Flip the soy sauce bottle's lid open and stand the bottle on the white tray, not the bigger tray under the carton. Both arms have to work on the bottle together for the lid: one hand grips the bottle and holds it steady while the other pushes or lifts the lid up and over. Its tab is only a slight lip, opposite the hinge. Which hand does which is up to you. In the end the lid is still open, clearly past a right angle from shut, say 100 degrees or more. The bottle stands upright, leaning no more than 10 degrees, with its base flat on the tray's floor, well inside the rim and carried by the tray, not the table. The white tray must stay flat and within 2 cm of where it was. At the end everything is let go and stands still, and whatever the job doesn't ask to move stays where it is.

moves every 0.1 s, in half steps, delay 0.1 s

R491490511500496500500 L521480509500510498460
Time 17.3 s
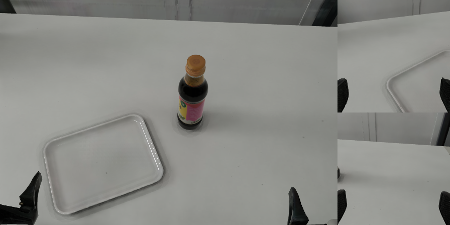C558 R567637294502525597600496499100 L426638304513533594598509483100

R481478521498490500500 L539460517502518496460
R463458547502482500500 L577426537503532492460
R449436568506476502500 L604398553507540487460
R432432589510472503500 L629394567507542483460
R423436600510472503500 L640400572507540483463
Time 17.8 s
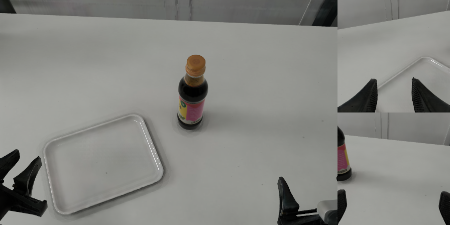C558 R561634301490530595599496511100 L438629310531534589593507465029

R411456607510472503500 L650420573505536486478
R406472609510472503500 L655436571505532486500
R395498608508474505500 L661456567503526488500
R387514604508472505500 L665470562503522490500
R386532594508474503500 L665488558504516494500
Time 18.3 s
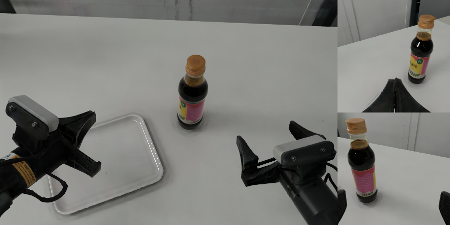C558 R539632324469529590594498533100 L473617324556531577580501441000

R392544588508478505500 L662500557504514494500
R409546573508482505500 L642510552506508496500
R424544562508486505500 L624512549504504496500
R449532544508492503500 L587508542
R464520535506494504500 L561502538
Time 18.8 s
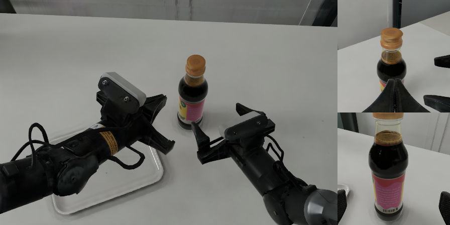C558 R522645338458529586590498544100 L500622334562532572576501435000

R481506521506498504500 L532496524504496496500
R491496515 L519492513504496496500
R494490506 L510490505
R496490506 L506490504
R496490506 L506490504
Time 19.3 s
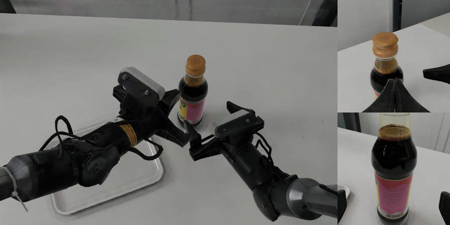C558 R520647340458528586590498544100 L504623337561531573577501436000

R496490506 L506490504
R496492504 L506492504
R498496502 L504496502
hold
hold
